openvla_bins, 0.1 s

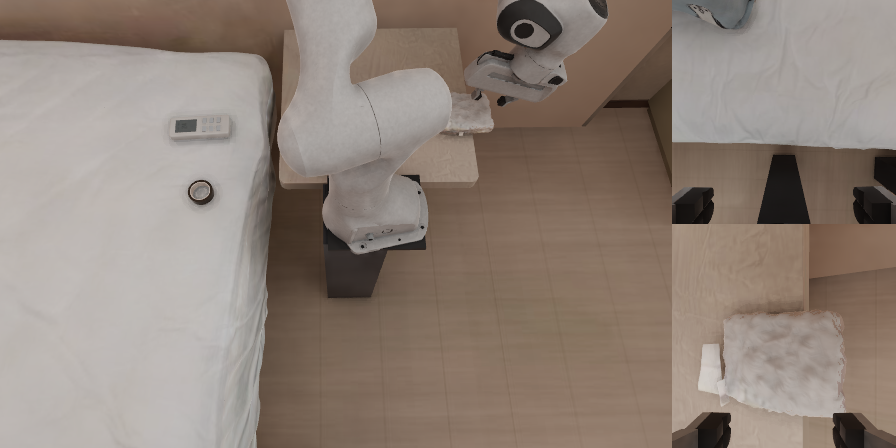R 350 -286 1002, -35 34 87, 94 11 33, 58. L -268 484 429, 2 36 93, -4 -93 36, 78. Camera 936, 0 -36 -93

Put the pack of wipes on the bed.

133 127 133 128 114 134 254 128 128 128 128 128 128 255
